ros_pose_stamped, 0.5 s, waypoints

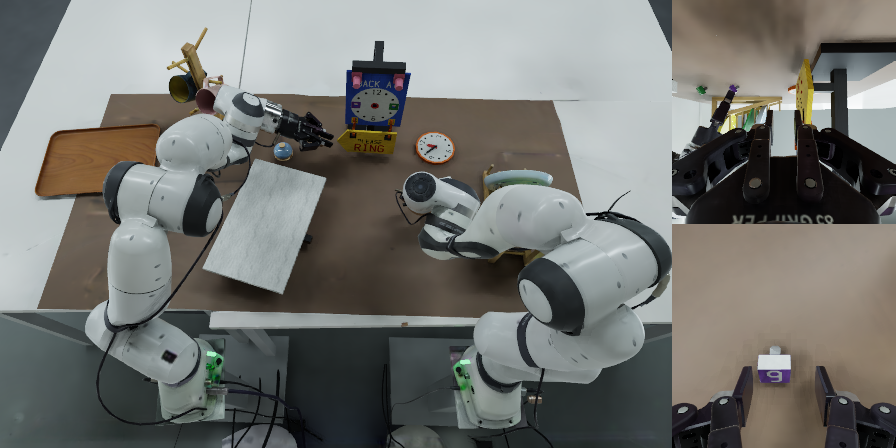R 443 -254 28, 34 -21 -92, -49 -87 1, 48. L 630 37 112, -5 -88 -47, 100 -6 1, 24. Camera -168 -4 1145, 44 1 -90, 2 -100 0
right_pose: {position: {x: 0.4426, y: -0.2536, z: 0.0275}, orientation: {x: 0.947, y: -0.248, z: 0.195, w: 0.058}}
right_gripper: {position: 0.0482}
left_pose: {position: {x: 0.6298, y: 0.0375, z: 0.1121}, orientation: {x: 0.627, y: 0.586, z: -0.372, w: 0.355}}
left_gripper: {position: 0.0239}

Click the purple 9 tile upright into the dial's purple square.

right_pose: {position: {x: 0.4472, y: -0.2492, z: 0.0192}, orientation: {x: 0.950, y: -0.251, z: 0.181, w: 0.048}}
right_gripper: {position: 0.0479}
left_pose: {position: {x: 0.6296, y: 0.0377, z: 0.1118}, orientation: {x: 0.626, y: 0.588, z: -0.367, w: 0.357}}
left_gripper: {position: 0.0238}
